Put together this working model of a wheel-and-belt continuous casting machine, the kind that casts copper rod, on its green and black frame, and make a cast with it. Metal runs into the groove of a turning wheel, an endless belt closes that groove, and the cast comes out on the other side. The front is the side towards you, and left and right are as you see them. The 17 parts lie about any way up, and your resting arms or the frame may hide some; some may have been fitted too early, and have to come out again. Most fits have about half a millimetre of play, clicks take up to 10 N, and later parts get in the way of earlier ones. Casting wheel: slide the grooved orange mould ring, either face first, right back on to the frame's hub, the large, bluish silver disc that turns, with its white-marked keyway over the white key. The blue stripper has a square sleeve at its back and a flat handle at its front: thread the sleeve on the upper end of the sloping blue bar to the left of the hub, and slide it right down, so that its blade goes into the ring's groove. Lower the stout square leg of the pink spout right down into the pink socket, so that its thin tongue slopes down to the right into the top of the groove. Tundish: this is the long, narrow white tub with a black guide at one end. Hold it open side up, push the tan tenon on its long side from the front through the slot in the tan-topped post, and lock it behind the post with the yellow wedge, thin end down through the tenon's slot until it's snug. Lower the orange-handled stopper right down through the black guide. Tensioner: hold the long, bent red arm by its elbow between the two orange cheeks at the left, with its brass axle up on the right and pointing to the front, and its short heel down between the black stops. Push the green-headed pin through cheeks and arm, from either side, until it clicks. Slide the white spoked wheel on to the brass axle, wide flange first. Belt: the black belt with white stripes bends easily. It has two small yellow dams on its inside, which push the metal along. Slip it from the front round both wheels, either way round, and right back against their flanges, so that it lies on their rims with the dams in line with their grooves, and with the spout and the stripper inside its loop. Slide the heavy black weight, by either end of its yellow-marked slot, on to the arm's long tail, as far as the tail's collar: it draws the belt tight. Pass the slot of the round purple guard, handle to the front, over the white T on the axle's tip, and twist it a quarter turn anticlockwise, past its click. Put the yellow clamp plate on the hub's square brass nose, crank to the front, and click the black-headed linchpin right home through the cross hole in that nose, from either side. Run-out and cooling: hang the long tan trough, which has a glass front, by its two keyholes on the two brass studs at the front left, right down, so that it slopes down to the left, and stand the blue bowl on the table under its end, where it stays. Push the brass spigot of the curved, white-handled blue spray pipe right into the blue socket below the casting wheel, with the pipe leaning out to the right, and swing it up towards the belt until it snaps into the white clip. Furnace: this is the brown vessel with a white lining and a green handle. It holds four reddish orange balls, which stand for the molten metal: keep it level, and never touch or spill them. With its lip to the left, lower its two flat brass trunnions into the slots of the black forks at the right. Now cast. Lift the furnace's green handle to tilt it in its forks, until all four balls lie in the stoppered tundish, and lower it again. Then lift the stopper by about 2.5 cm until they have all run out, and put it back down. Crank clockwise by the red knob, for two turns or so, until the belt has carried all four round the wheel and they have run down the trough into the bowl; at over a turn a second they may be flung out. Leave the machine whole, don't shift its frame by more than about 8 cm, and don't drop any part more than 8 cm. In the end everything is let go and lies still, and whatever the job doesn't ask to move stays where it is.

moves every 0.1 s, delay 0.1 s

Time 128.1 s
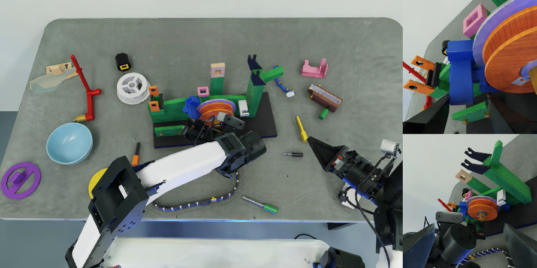C565 R556646316439522576556580521069 L490681347452540578568573505038

L497493504504499499500
L497493503504499499500
L497494503504498499500
L497494503503498499500
L497493503503498499500
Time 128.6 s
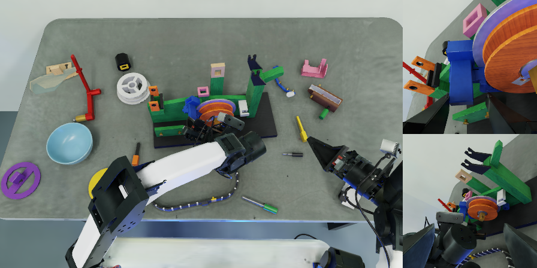C565 R556646316439522576556580521069 L490681347452539578568573505038

L497493503503498499500
L497494503504499499500
L496494503504499499500
L496494503504499499500
L497494503503498499500
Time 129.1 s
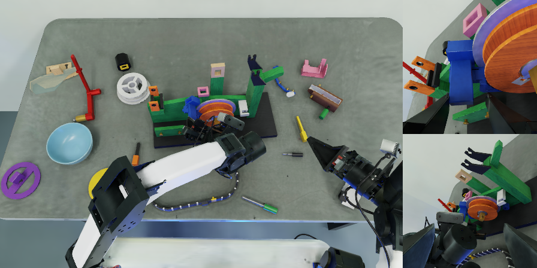C565 R556646316439522576556580521069 L490682347452539578568573505038

L497493503503498499500
L497493503503498499500
L497494503504498499500
L496494503504499499500
L496493503504499499500
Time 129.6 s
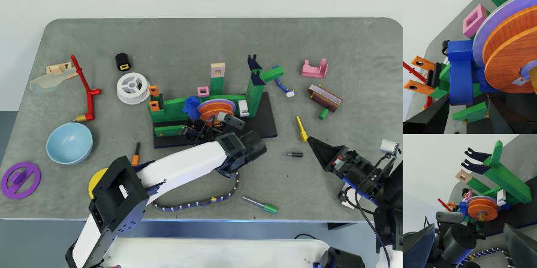C565 R556646316439522576556580521069 L490682347452539578568573505038

L497494503503499499500
L497493503503498499500
L497493503503498499500
L497493504504498499500
L496494504504498499500
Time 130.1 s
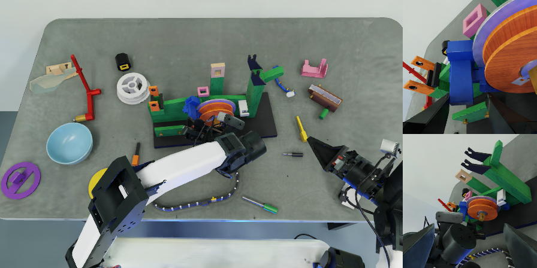C565 R556646316439522576556580521069 L490681347452540578568573505038

L496494504504498499500
R503503507499500498474 L500490496504498499500
R506506513498501496474 L505487490504498500500
R511512523498503492485 L505483482503499497532
R515515529498504490500 L502481478503500493532
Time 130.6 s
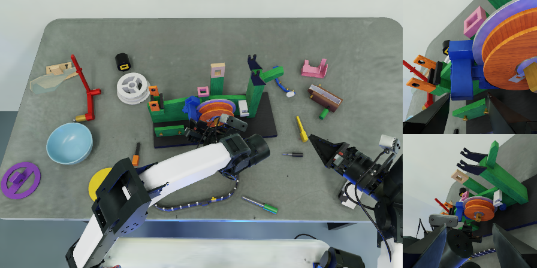C565 R557649320441527576559578519044 L492680343452540578569572505050

R517517533498504488500 L493481484504500488519
R517516534499503488500 L485481492505500485500
R515514532500503488500 L483485497505500484500
R516514531500503488500 L484485499504501484500
R516514532499504488500 L484485499504501485500
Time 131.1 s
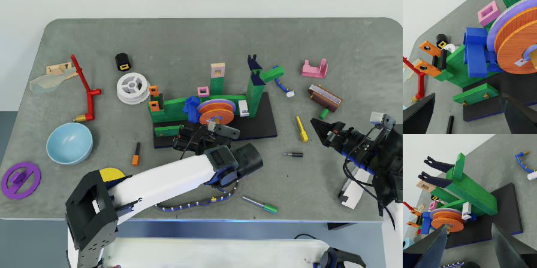C565 R565657335450540577572568511044 L488675336463549579582557503069

R517516533499504488500 L484484498504501485500
R517516534498504488500 L483484498504501484500
R517516534498503488500 L483485498504501484500
R517516533499503488500 L483484499504500484500
R517516533499503488500 L483485498504500484500
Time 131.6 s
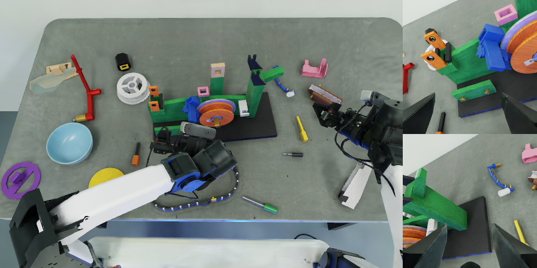C565 R572666350462551577583555504044 L481671333479556580593536499069

R517516534498504488500 L482484498504500484500
R517515533498504489500 L482484498504500484500
R517516533498504489500 L483484497504500484500
R517517533498503488500 L482484497503500484500
R516517533498503488500 L482484497503500485500
